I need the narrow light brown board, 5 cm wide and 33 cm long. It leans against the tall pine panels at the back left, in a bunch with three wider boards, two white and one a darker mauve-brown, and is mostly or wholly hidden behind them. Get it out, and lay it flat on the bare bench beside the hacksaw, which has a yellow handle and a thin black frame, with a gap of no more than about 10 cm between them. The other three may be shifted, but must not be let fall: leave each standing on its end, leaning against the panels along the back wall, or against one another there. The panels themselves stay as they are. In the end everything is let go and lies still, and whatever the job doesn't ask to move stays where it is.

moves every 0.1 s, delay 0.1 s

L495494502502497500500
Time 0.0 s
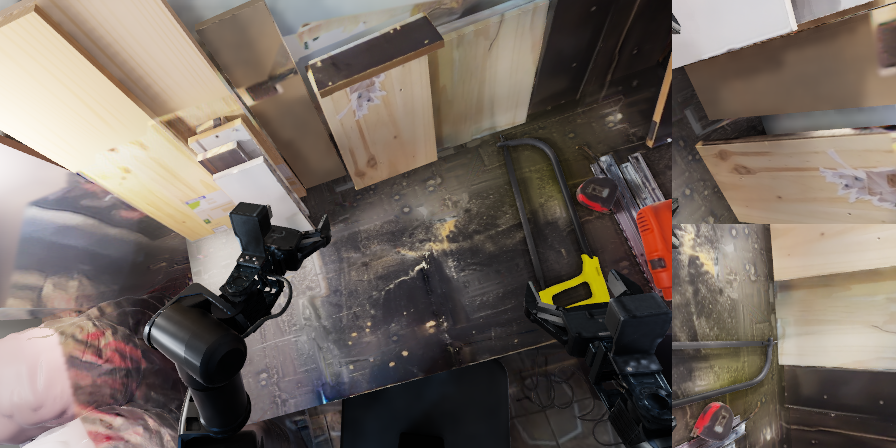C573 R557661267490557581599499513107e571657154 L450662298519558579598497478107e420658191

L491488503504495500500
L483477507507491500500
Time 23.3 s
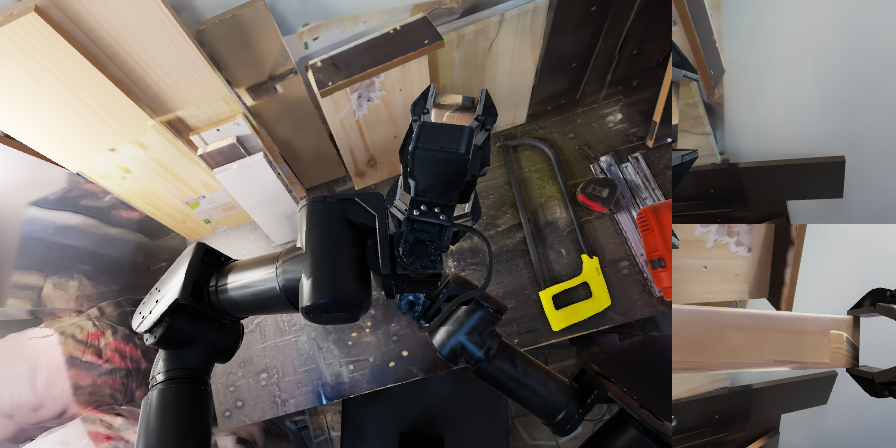C573 R513648308525473593597500474107e565657200 L515607316524521595597500475052e425623245

hold
hold
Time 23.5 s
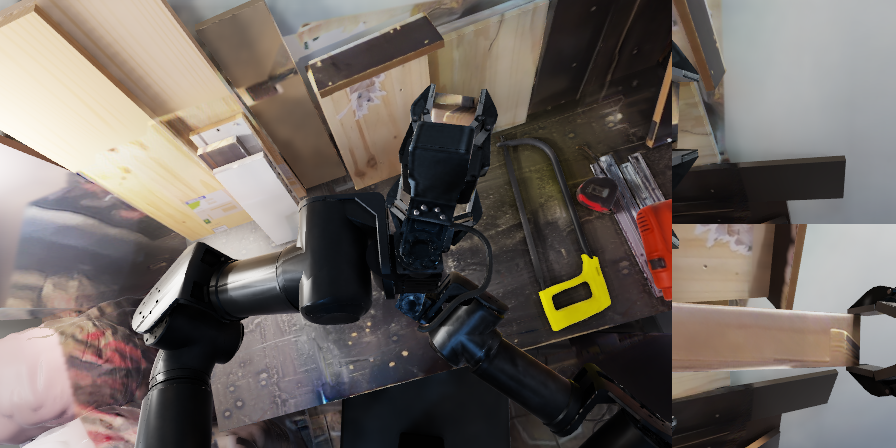C573 R513648308525473593597500474107e565656201 L515608316524521595597500475052e425623245

hold
R502500500499500500460
R504500500499500500460
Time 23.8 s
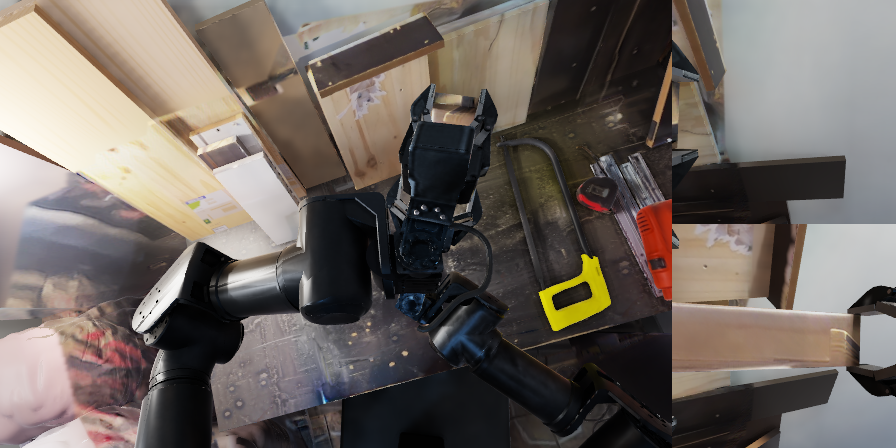C573 R514648308525474593597500474099e565656201 L515608316524521595597500475052e425623245

R502499500500500500460
R501500500500500500460
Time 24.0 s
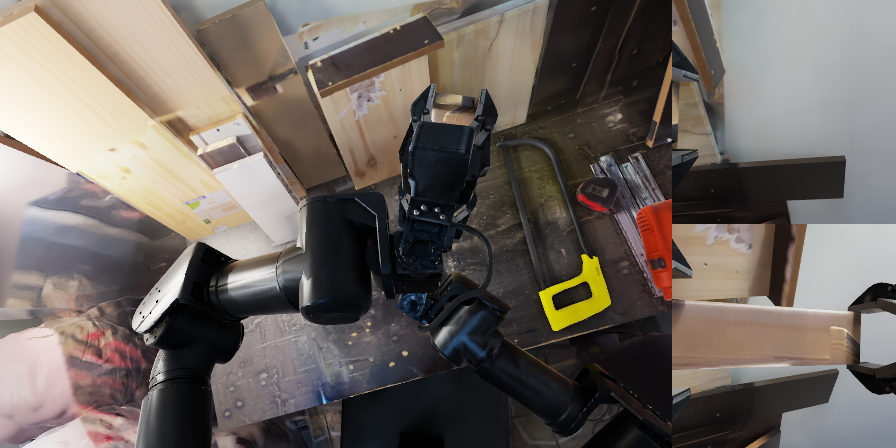C573 R514648308525474593597500474066e565656201 L515608316524521595597500475052e425623245

R500501500500500500460
R500501500500500500460
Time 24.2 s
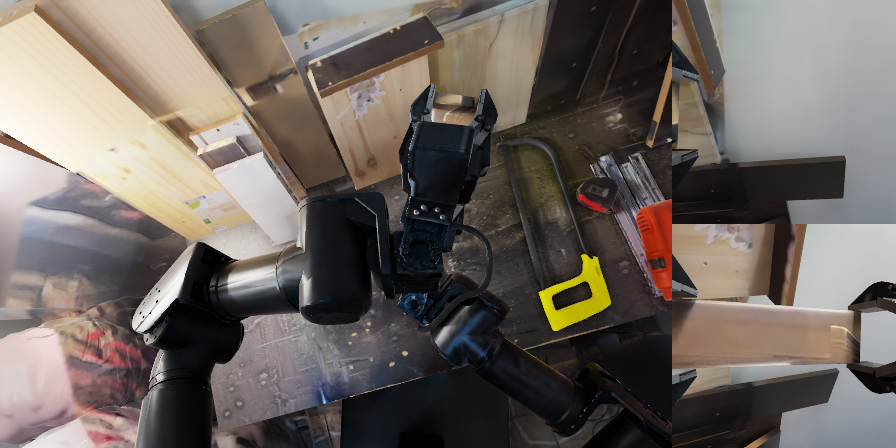C573 R514648308525474593597500474052e566656201 L515608316524521595597500475052e425623245

R500501500500499500460
R500500500500499500460
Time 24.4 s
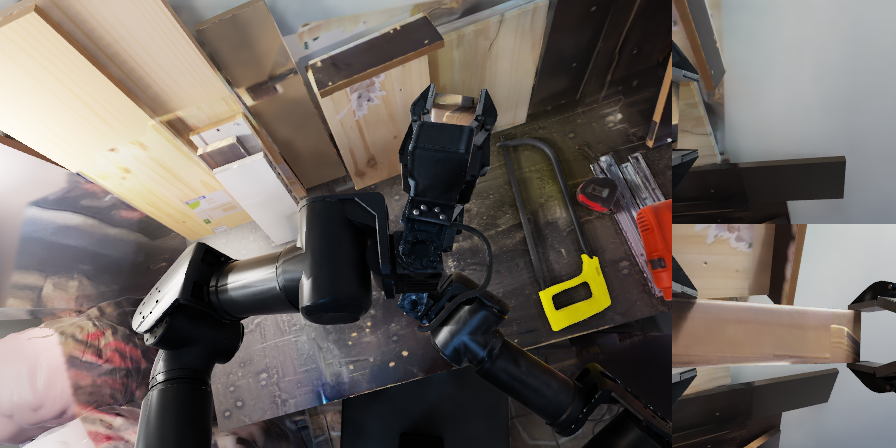C573 R514648308525474593597500474052e566656201 L515608316524521595597500475052e425623245

R500500499500500500460
hold
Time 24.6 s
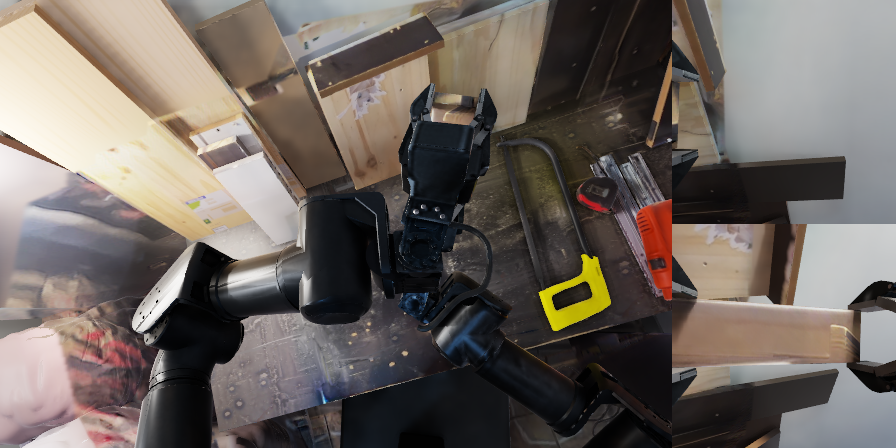C573 R515648308525474593597500474052e566656200 L515608316524521595597500475052e425623245

hold
L500500500500500500539
L500500500500500500539
